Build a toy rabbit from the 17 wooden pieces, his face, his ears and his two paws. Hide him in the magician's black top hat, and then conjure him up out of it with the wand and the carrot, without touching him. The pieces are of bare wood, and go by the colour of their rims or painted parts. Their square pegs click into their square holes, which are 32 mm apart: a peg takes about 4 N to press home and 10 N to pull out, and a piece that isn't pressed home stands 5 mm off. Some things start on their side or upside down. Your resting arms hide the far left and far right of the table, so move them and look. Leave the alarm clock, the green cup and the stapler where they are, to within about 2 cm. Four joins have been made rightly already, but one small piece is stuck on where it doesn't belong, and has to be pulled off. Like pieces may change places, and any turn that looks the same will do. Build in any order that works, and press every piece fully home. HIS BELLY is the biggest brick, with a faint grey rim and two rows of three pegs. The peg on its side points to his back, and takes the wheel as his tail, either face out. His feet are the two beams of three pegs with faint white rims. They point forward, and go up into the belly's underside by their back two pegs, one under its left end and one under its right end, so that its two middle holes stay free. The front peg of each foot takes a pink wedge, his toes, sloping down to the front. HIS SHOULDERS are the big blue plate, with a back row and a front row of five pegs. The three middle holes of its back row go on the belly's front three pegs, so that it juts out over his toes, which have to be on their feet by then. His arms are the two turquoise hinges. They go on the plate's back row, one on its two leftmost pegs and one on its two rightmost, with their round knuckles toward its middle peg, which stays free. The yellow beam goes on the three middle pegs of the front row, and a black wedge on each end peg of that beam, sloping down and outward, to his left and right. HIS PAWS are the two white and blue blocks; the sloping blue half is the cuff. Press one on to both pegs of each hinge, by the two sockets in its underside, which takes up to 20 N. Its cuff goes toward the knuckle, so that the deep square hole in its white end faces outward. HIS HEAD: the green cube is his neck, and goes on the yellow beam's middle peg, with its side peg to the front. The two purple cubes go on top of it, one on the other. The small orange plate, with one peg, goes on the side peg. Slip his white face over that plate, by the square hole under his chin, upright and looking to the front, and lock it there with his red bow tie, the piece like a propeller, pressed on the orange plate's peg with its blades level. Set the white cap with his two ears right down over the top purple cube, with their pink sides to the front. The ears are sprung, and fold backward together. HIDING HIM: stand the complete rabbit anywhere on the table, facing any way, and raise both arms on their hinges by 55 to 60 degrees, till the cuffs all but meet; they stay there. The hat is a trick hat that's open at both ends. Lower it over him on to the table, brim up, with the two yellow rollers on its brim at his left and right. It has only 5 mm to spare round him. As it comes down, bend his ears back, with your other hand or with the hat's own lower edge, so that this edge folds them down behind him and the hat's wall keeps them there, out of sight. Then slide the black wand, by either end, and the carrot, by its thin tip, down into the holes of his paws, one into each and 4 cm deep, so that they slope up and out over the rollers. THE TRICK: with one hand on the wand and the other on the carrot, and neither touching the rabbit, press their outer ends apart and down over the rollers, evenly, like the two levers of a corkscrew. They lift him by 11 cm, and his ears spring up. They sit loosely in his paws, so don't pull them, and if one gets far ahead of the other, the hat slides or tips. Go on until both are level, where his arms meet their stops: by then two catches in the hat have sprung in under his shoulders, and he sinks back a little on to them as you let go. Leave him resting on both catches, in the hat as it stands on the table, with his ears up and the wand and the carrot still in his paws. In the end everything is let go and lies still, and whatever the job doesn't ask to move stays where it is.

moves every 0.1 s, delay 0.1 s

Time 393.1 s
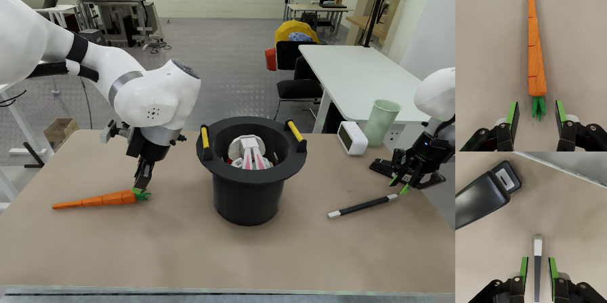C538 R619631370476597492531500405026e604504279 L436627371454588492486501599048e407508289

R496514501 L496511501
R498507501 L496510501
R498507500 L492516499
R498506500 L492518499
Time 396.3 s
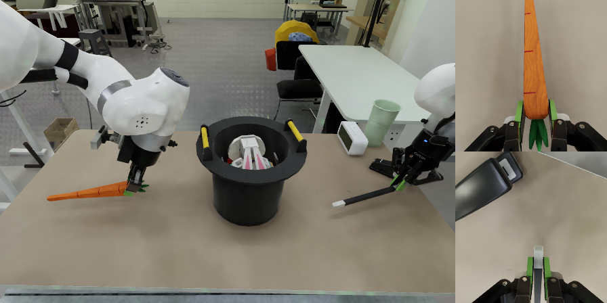C538 R617626370475597492531500405011e603503276 L432628371454588494486500599030e407507287

L501496499
L500498499
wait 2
R496495491500504493490
R494491482501508486490
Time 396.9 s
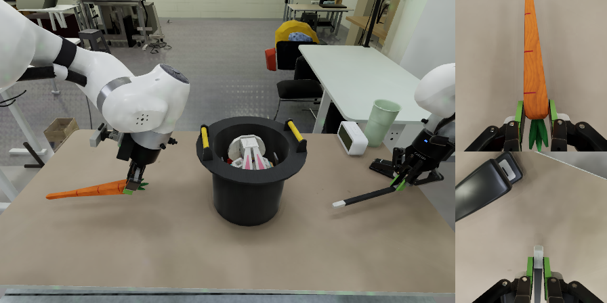C538 R618626370478597492529498404011e601503273 L432627370454589493486500599030e407507286

R490493475502509482490
R490499474502509483490
R493504477503509484490
R493503478504509484490
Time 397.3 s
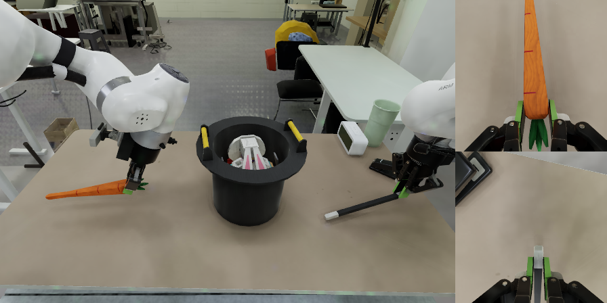C538 R613624360502600496515495401011e593503258 L432626370454589493486500599030e407507285

R493506476504509483490
R493510478504509483490
R496508488503505491490
R499510495503503494490
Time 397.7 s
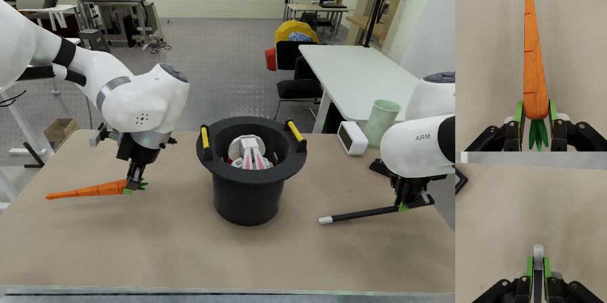C538 R610627351523597500503499400011e585505249 L432626370454589493486500599030e407507285

R500513498502504495490
R498517497502504493490
R498514498502503495490
R500506500502501497490
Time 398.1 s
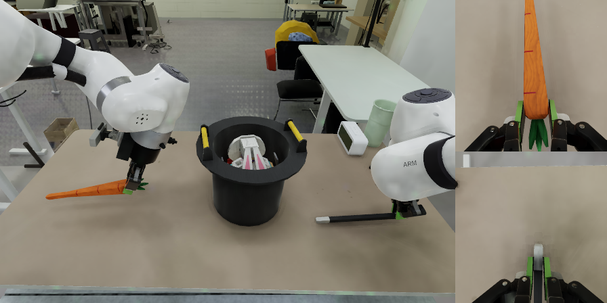C538 R610632350531595500498501400011e583506250 L432626370454589493486500599030e407507285

R500506501
R500507500
R500508500
R499507501
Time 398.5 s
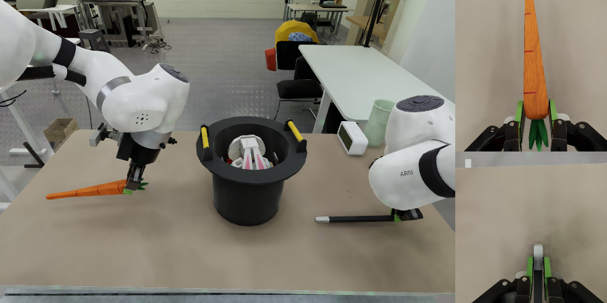C538 R611634350532595501497502400011e582506252 L432626370454589493486500599030e407507285

R499506501
R499505500
R500504500
R500503500
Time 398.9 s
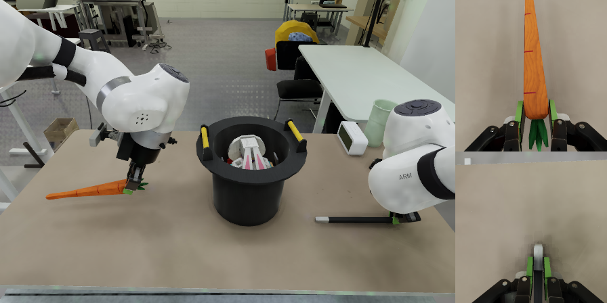C538 R610635350532595501498502400011e583505253 L432626370454589493486500599030e407507285

R500504500
R500503500
R500502500
hold
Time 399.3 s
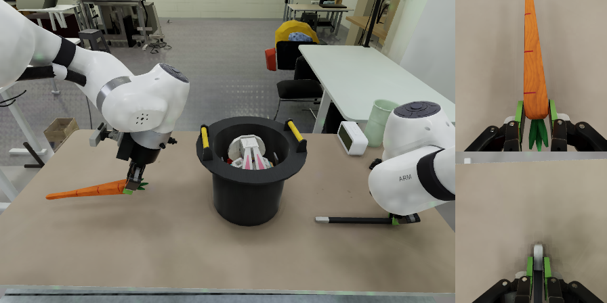C538 R610636350532595501498502400011e583505254 L432626370454589493486500599030e407507285

hold
R499501501500500500514
R499501501500500500510
R499500501500500500510
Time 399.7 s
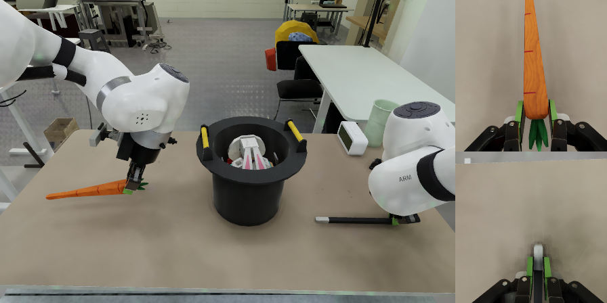C538 R610637350532595501498502400019e583505254 L432626370454589493486500599030e407507285

hold
hold
hold
hold
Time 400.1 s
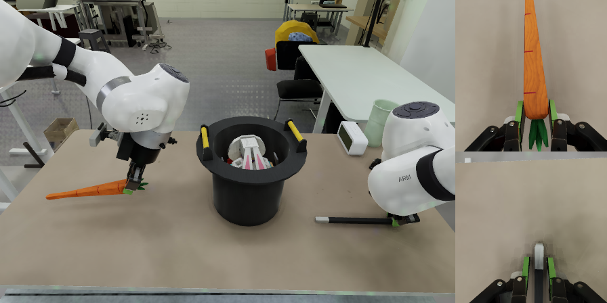C538 R610636350532595501498502400021e583505253 L432626370454589493486500599030e407507285

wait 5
R497490499500500502500
R493480499500500504500
R494479499499500511509
R498487499499499517509
R506495500499499521507
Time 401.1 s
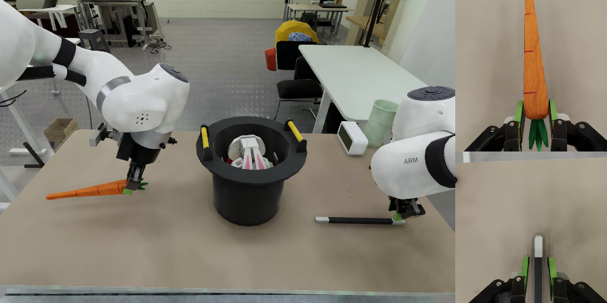C538 R609629350518598501497501400030e585506247 L432626370454589493486500599030e407507285

R507495500500499520500
R505495500500499520500
R507496501500499520500
R508497501499499520500
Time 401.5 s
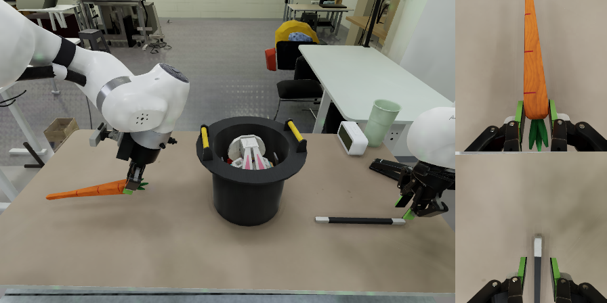C538 R613627350490599501498501400030e593505249 L432626370454589493486500599030e407507285

R508496502500499519500
R508496502500499519500
R507497501500500518500
R505499501500500511500
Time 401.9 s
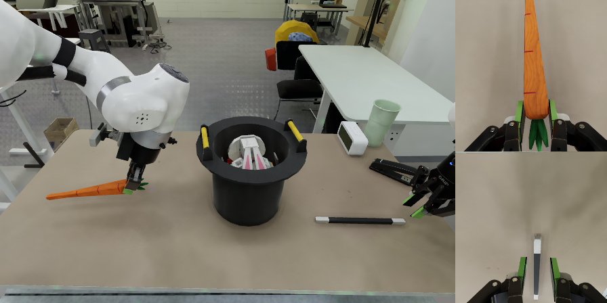C538 R616625350463593501498500400030e599503254 L432626370454589493486500599030e407507285

R500502502500499506500
R495505501500500505500
R496508501500500507500
R498508501500500507500
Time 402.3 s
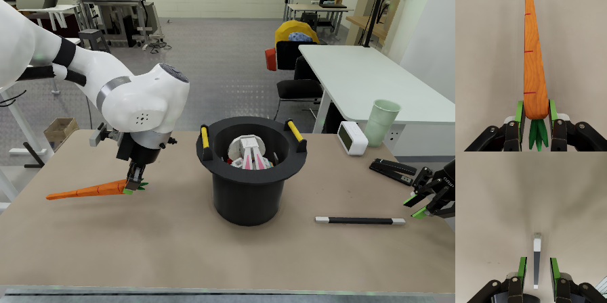C538 R616627350455589500499500400030e602503259 L432626370454589493486500599030e407507285

R496506501500500507500
R497503502501500504500
R500502501
hold
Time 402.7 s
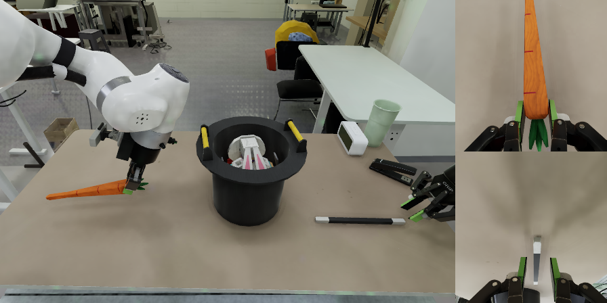C538 R615628350450586500499500400030e604502263 L432626370454589493486500599030e407507285

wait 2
R495508501
R490516501500502500500
R490519501
R493514501
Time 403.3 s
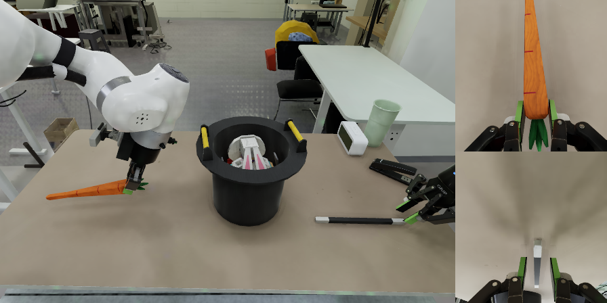C538 R613632350450586501498500400030e604502264 L432626370454589493486500599030e407507285

R496508502
R496507501
R497506500
R498504500
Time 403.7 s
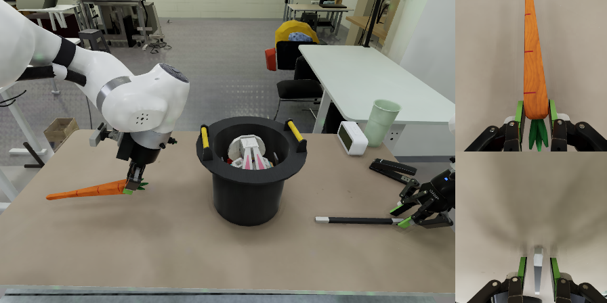C538 R611636350450586501498500400030e605502267 L432626370454589493486500599030e407507285

R499502501500500500470
R499502501500500500470
R499501501500500500473
R500501501500500500482
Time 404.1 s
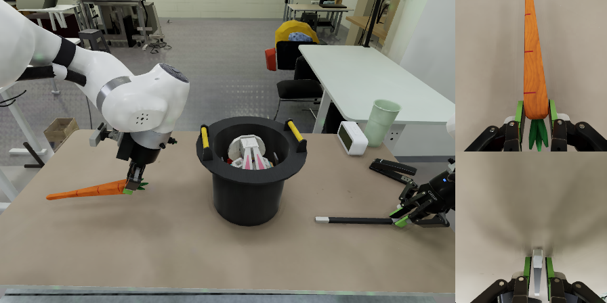C538 R610636350450586501498500400012e605502267 L432626370454589493486500599030e407507285

R500501501500500500489
R500501501500500500489
R500501501500500500489
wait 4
R500497500
R500493500
R500485499
R500479498
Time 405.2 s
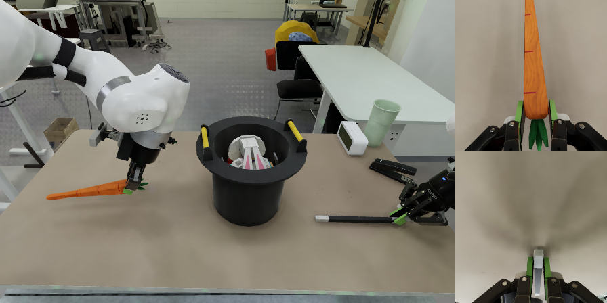C538 R610634351450586502498500400011e604502265 L432626370454589493486500599030e407507285

R501476498
R500477498
R500486498
R500495498
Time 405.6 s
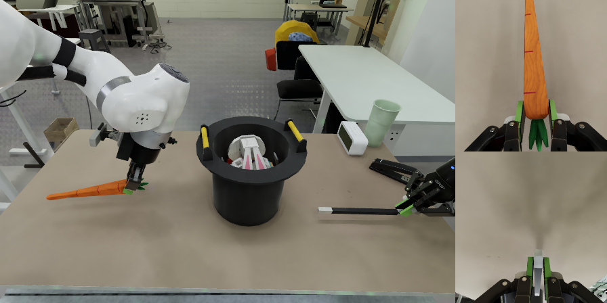C538 R610626351450586502498501400011e603502260 L432626370454589493486500599030e407507285

R501501498
R501500498
R501498499
R501498499
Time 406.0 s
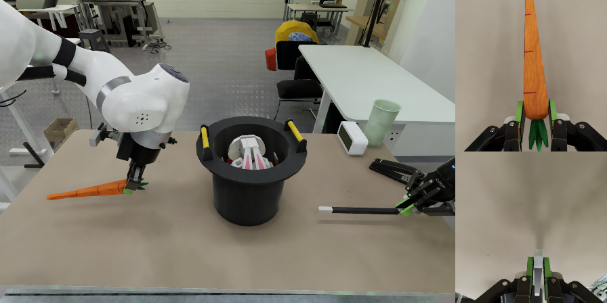C538 R610627351450586501497500400011e602503259 L432626370454589493486500599030e407507285

R500498498
hold
hold
hold
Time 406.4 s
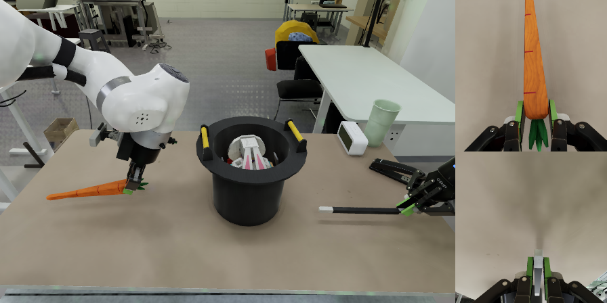C538 R610626350450586501498500400011e602503258 L432626370454589493486500599030e407507285

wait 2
R499488504501499497490 L500486500
R498475507501499494490 L500472500
R495464510501499492490 L500468499495504497490
R495465509501499492490 L500478498490507495490
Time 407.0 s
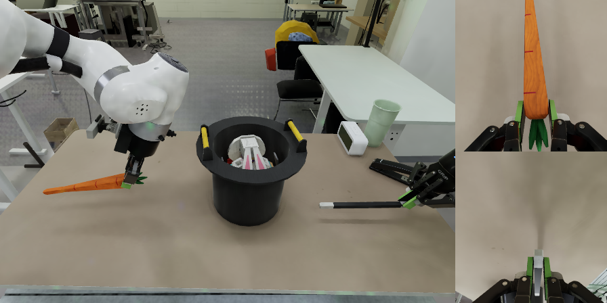C538 R610617353456590502499502400011e600503253 L432617370455589493489502599030e407506282

R497472508501499493490 L499489500489506494490
R497471508500499493490 L500487502491507495490
R497469509500499493490 L502483500491507494490
R497466510501499493490 L501482498491507494490
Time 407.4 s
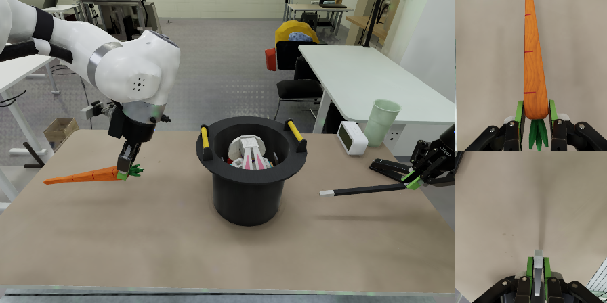C538 R608604357466594503501503400011e596505246 L433612370461591484500518598030e407506281

R496467509501499493490 L499484500491507494490
R495468508501499492490 L499485500491507494490
R494467509500499492490 L501484500491507493490
R493468509500499493490 L500484500492507493490
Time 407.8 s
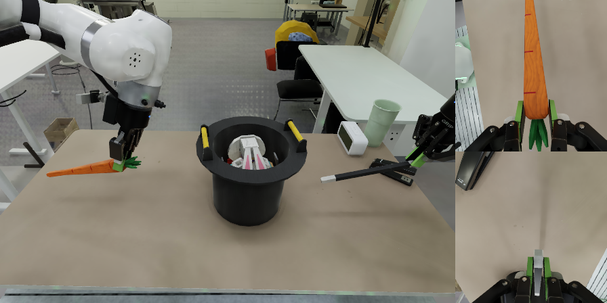C538 R607592360476597504503505400011e593506243 L433606370466591476511529595030e406506282

R492468510500499493490 L500484500492508493490
R491468510501499492490 L500484499492508493490
R489468510501499492490 L500484501492507493490
R488469509500499493490 L500484501492507492490
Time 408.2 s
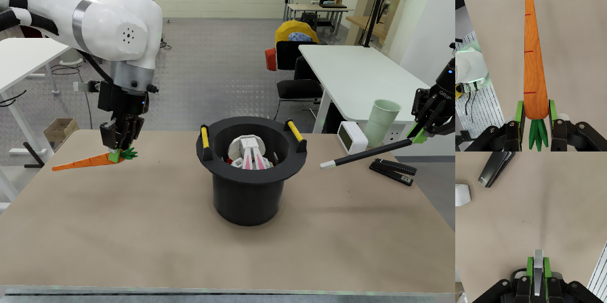C538 R603577364488599505505506400011e591506243 L433598370473591468527539588030e405506284

R488470509500499493490 L501484500492507492490
R486470511500499492490 L500483500493507492490
R485470511500499492490 L500484500493507492490
R484471510500499493490 L500484501493507492490
